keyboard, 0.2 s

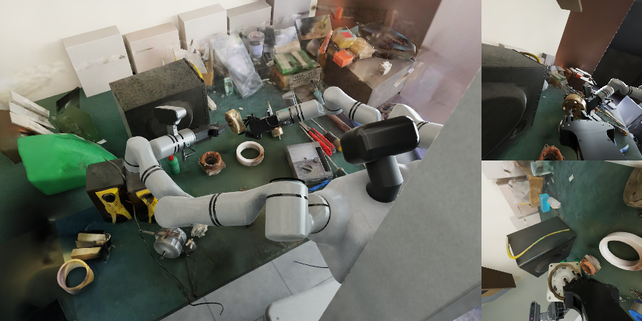R 2 882 830, -93 35 -7, 34 81 -48, 5. L -67 823 796, 62 37 70, 78 -36 -51, 29. Camera 1015, 0 78 62, 100 0 0

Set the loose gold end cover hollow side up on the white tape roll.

R> d5 f6 w3 i6 q3 l4 x5 L> a6 f6 s4 k3 j3 x1
